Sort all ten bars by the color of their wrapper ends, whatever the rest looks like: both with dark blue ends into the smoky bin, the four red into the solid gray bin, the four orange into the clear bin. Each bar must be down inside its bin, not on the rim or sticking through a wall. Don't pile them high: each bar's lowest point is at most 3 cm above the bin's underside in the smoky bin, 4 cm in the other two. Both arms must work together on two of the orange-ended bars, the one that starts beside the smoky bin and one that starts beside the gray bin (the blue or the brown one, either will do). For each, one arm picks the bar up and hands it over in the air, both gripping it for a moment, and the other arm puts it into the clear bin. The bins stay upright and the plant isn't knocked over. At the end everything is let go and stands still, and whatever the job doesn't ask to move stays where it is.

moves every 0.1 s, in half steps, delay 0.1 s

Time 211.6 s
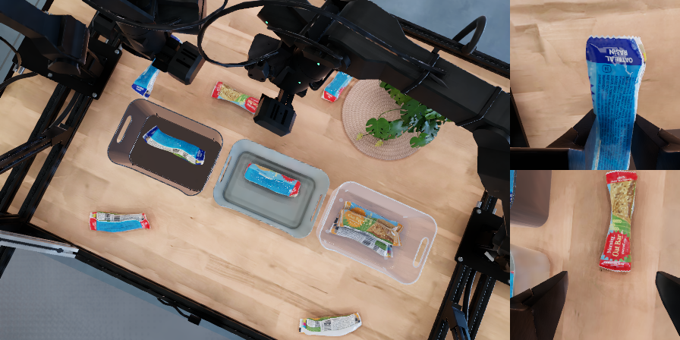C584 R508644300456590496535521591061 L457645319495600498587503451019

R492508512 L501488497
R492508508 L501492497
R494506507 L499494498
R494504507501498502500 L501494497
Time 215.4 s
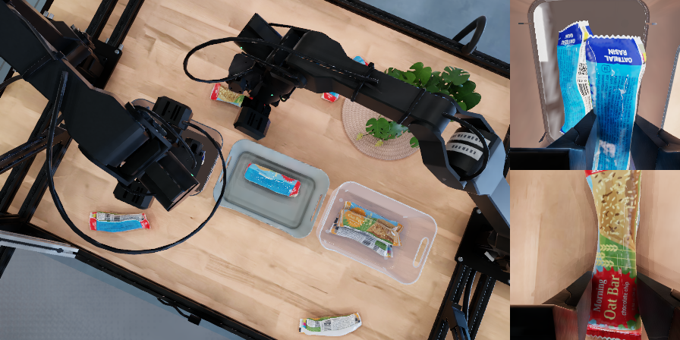C584 R498667303456590495536522591027 L461652275495600503462500408018

R517474499 L501552502
R528454499 L500536500
R532438499 L498526501
R532440498 L500518500
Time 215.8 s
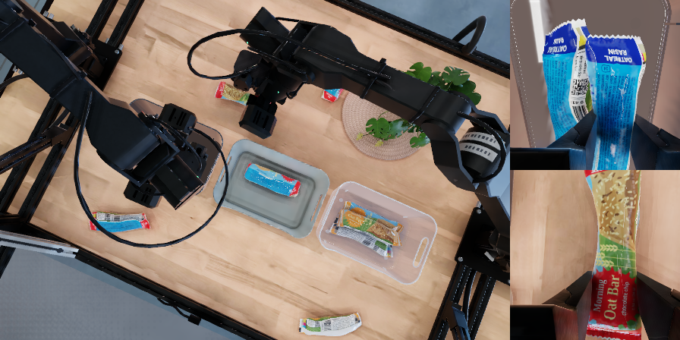C584 R502661302457590495536522591027 L461661275495600503462500408018

R531442491 L499512503500500500514
R531440485 L499508503500500500514
R528444484 L500506500500500500512
R523454484
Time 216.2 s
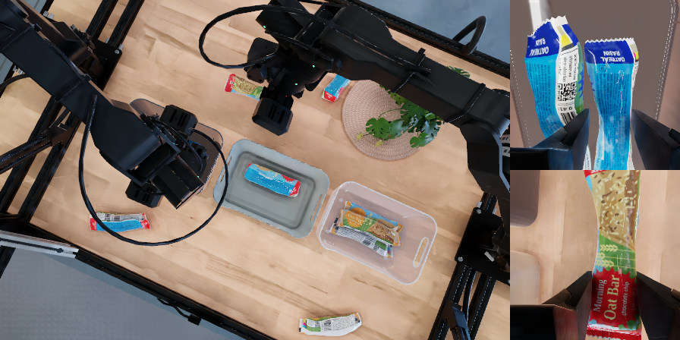C584 R508649301456590495536522591026 L461663275495600503462500408030

R520464485
R511480491
R504492498
L501482502
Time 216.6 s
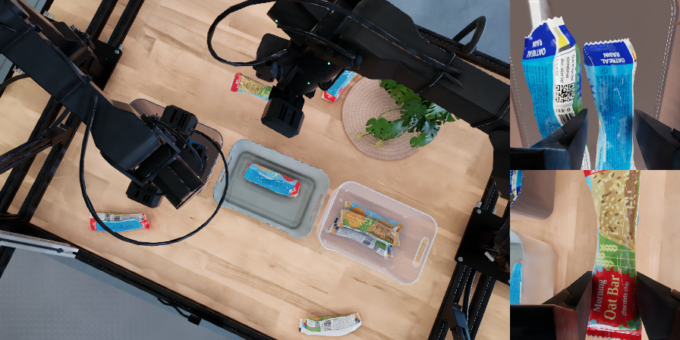C584 R511642299456590495536522591026 L461663275495600502462500408031

L500462500
L501440497500496500500
L500428500500492500500
L500426500500492500500
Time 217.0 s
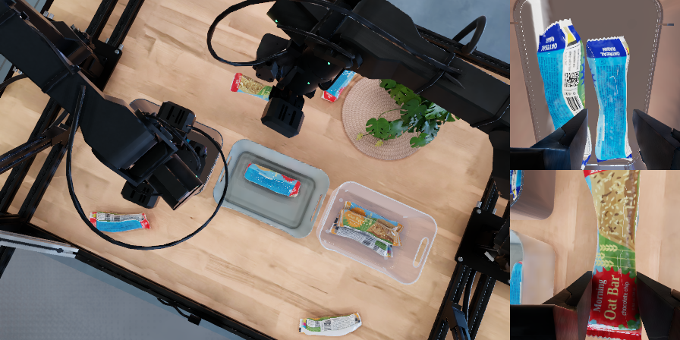C584 R511642299456590495536522591026 L461655275494600503463500407031

L486436482500490500500
L474444465500486500500
L469450459500484500500
L464474452500484500520
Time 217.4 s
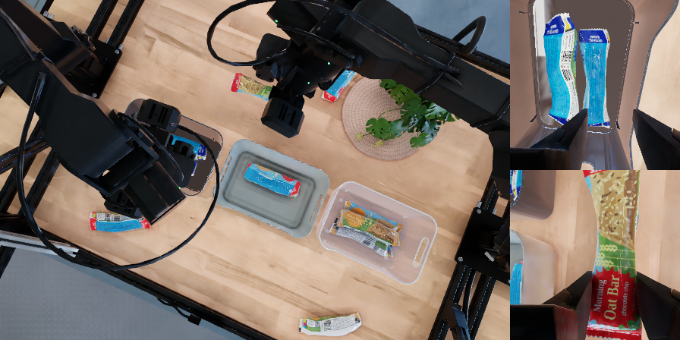C584 R511642299456590495536522591026 L458643270495600503471502404031

L461496443499484498520
L457506440500484500512
L472504460500488500500
L469504459500488500512
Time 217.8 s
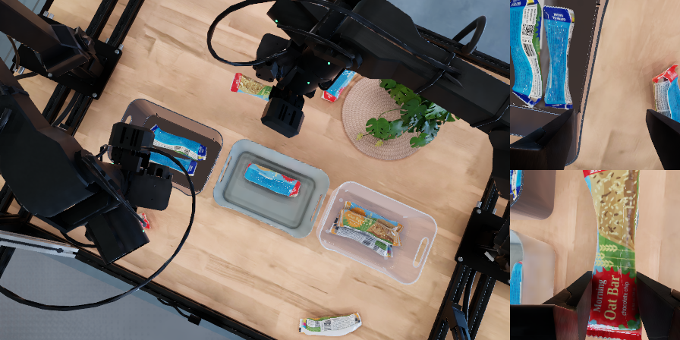C584 R511642299456590495536522591026 L450642260495600504481503402051

L462506451500486500512
L456506443500486500507
L470504460497490499500
L477504466498492501500
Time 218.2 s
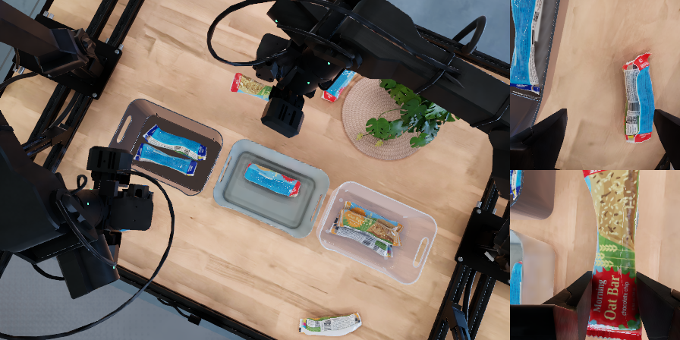C584 R511642299456590495536522591026 L443643251496600504490504401062

L479502470500492500500
L479502472500492500500
L482502479500494500500
L488502481
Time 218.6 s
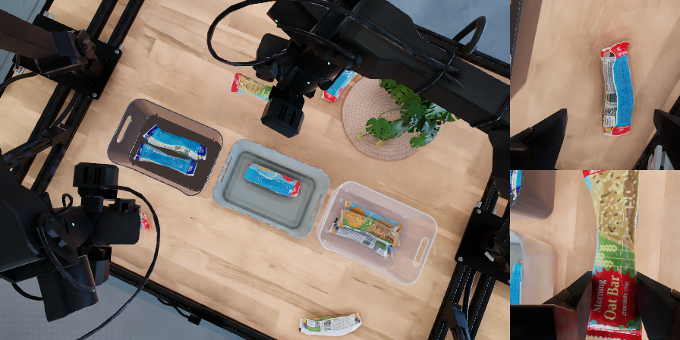C584 R511642299456590495536522591026 L439644246496600503495503400062

L491500484500496500500
L490500487
L492500491500496500500
L494500492
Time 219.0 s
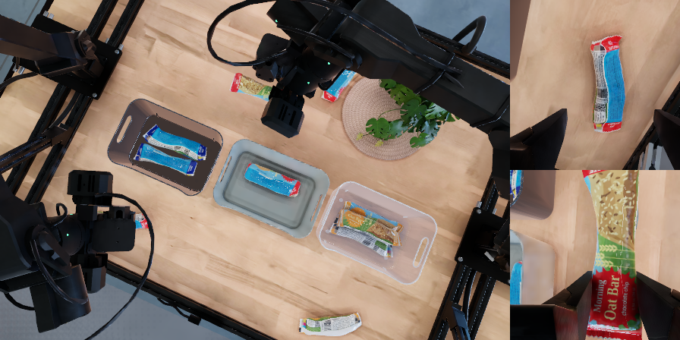C584 R511642299456590495536522591026 L437644243496600504497504400062

L494500492
L494502492500498500500
L495500493
L497500497
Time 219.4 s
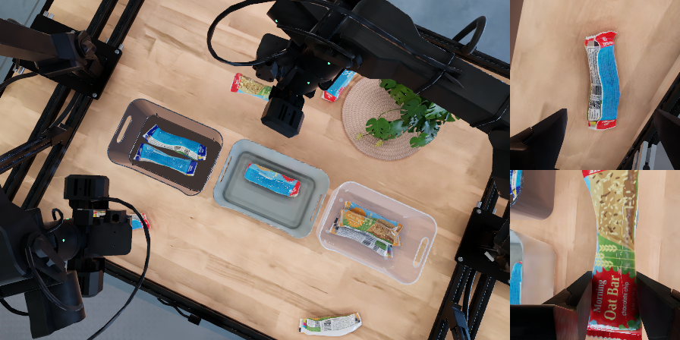C584 R511642299456590495536522591026 L436644241497600504499504400062

hold
hold
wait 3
R502500480501500497490 L501516502
R504500459502500495490 L500536504500498500500
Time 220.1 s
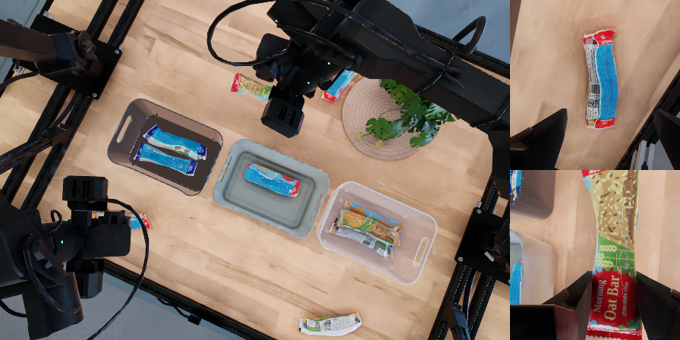C584 R511642298457590495536522591026 L435645241496600504499504400062

R507500439503498492490 L498554505500496500500
R508498431502498490490 L499562503500494500500
R511498428504498490490 L499566503
R508498457502500495490 L501540502
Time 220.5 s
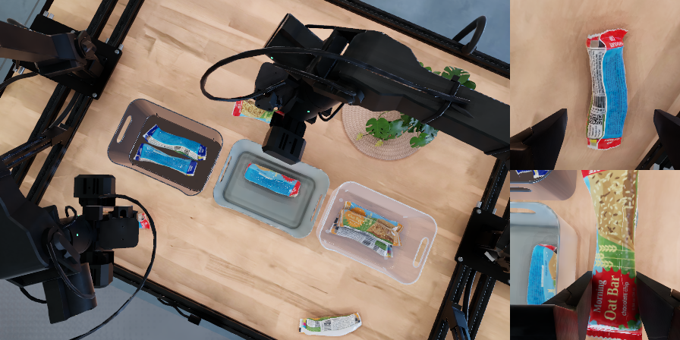C584 R512642286462592496535518592026 L435655243497600504501505400062

R505500456501500493490 L501530502
R509498444502500490490 L500530500
R509498424504498490490 L499538503
R507498449504500494490 L499526498
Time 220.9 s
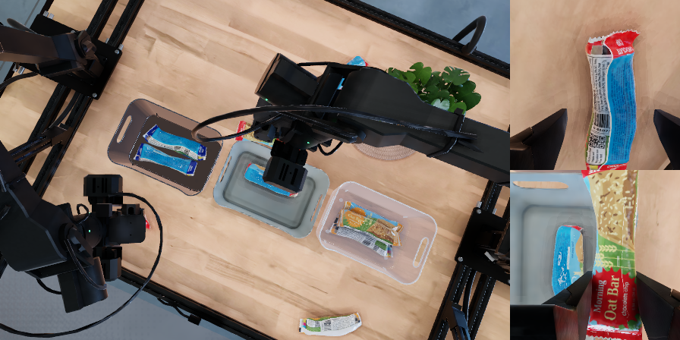C584 R514642275468595498535514593026 L435662243496600505502505400062

R506500452503500492490 L499518498498498501487
R507502440502500490490 L499516498498498501487
R509504424504498490490 L500520500500500500491
R507504449502498495490 L499514498
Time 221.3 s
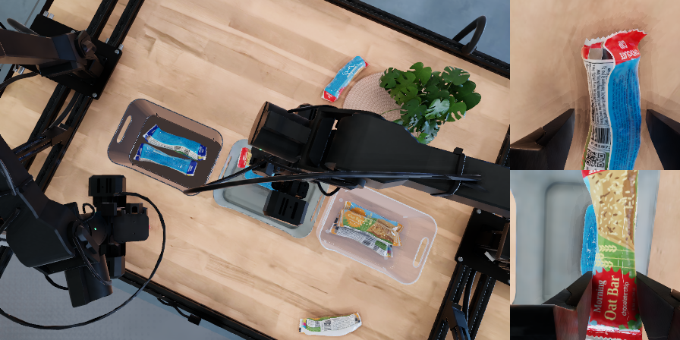C584 R515642263473596500534509593026 L435667243496600504503504400050

R503516455501500493490 L500508500500500500460
R502528447504500490490 L500508500501500502460
R501534435504498490490 L499508503503500501464
R495550463503498492490 L505498502499500498468
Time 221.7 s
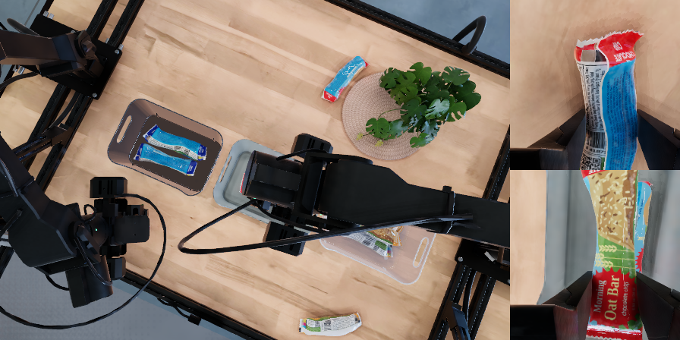C584 R516645252479598502534505594026 L435667242497600502503502400033

R488564492 L502502504502500499468
R493550505 L498504505503500501468
R493536503
R493538503 L499504503
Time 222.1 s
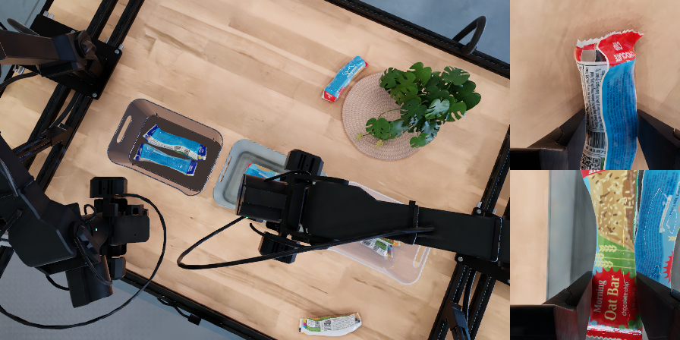C584 R515655249482598503534503594026 L435667242497600502503502400033

R492538501 L499504503
R494530502
R497518503502500499514 L499488503
R500510500501500497514 L499472503
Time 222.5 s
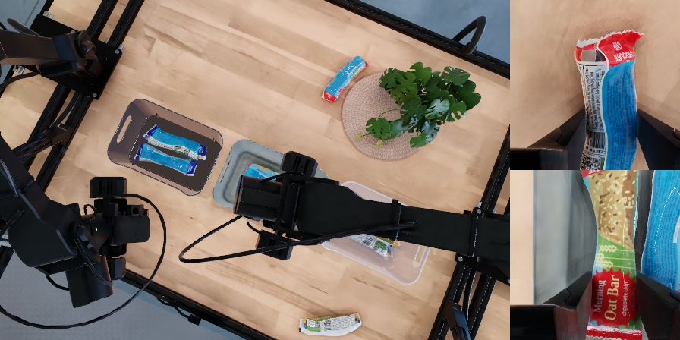C584 R513662249482598503534503594027 L435667242497600503503503400033

R500502500500500500512 L503446501
L504430498
L504436498
L510438502
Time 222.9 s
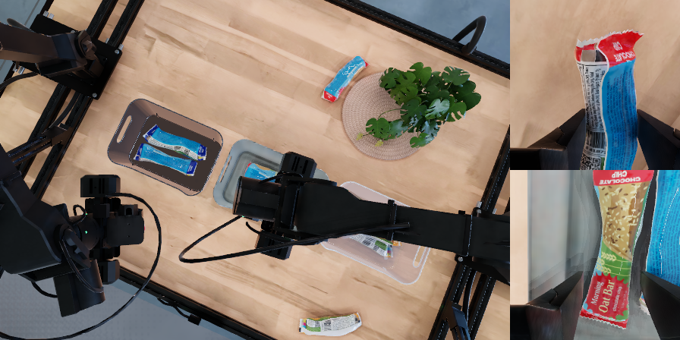C584 R513663249482598504534503594039 L435657243496600504503504400033

L517434504
L518440501
R504482498 L515454505
R508466499 L516462502
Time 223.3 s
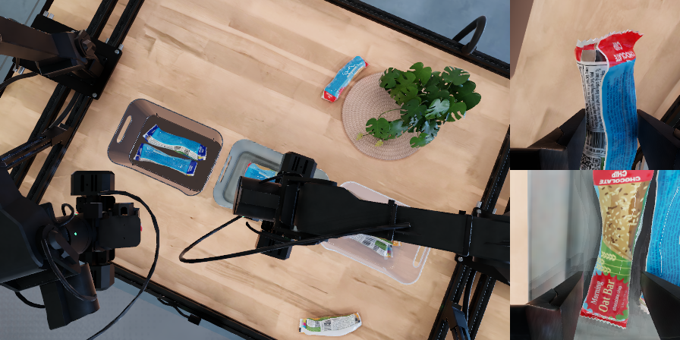C584 R513662249482598504534503594039 L438645243496600504503504400033

R510442498500498500500 L511476500
R514432496498494501500 L504490498
R515432494498492501500 L498500501
R521446478499490503500
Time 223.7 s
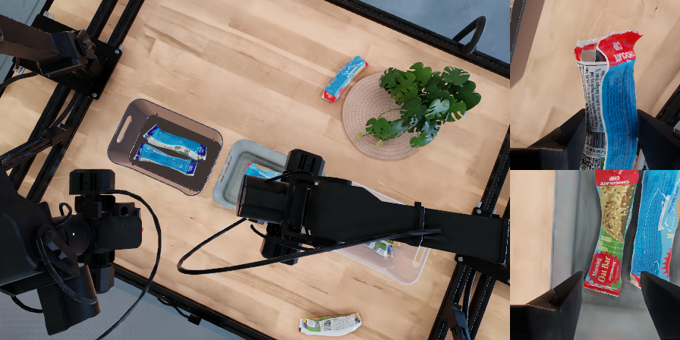C584 R515651249482598503531503595039 L440641243496600504503504400033

R530456459497490503500
R534464451497488503500
R533480445497488503510
R533498438498488501510
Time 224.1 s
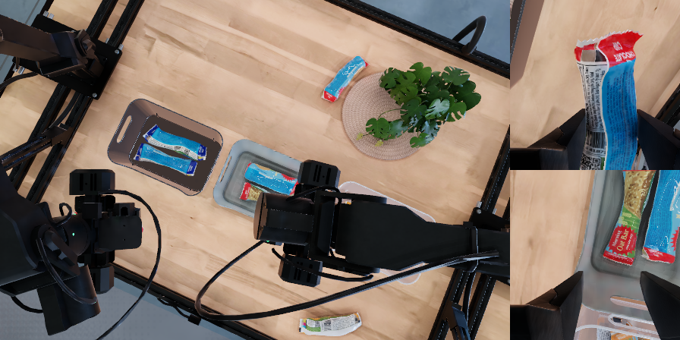C584 R521642241479598500524505597041 L440641243496600504503504400033

R535506433498488501506
R522504460498494501500
R521504458499494503510
R529504446497492503510
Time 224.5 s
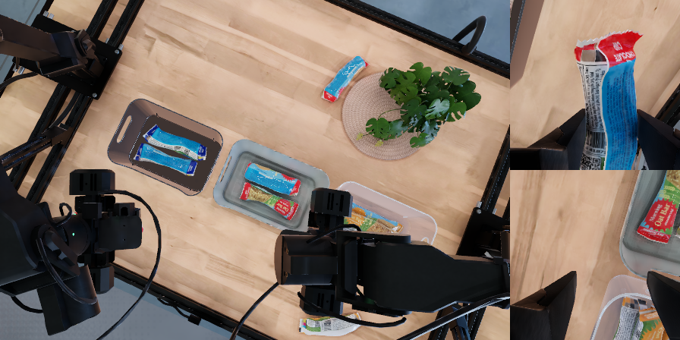C584 R527643231479598498517506598050 L440641243496600504503504400033

R537508432497488503506
R521506458498492501500
R521504458498492501500
R528504447498490501500
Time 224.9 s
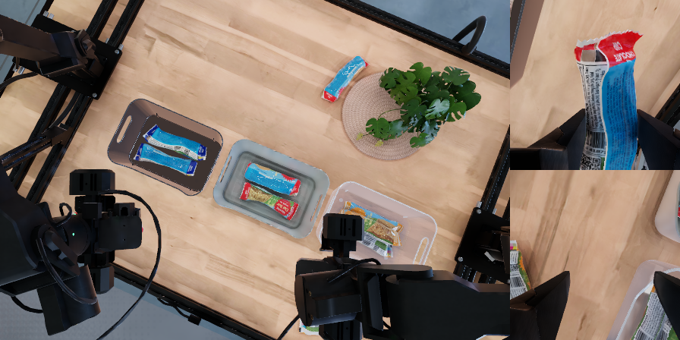C584 R533644220477597495510508599058 L440641243496600504503504400033

R535506433499488503500
R521504458499494503500
R524502459498494501500
R528504449497492503500
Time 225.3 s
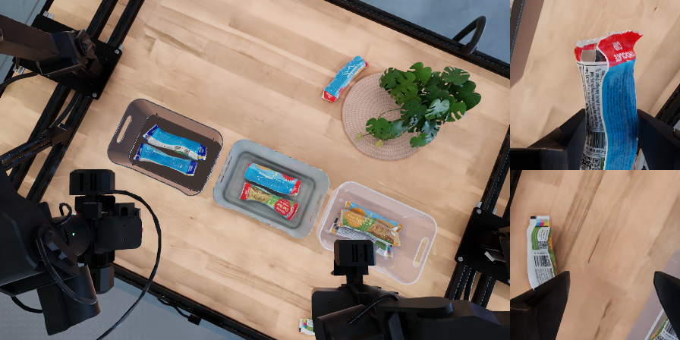C584 R539644210476597492504509600058 L440641243496600504503504400033

R533506438497488503500
R521504458499492503500
R518502466498494501500
R515502470
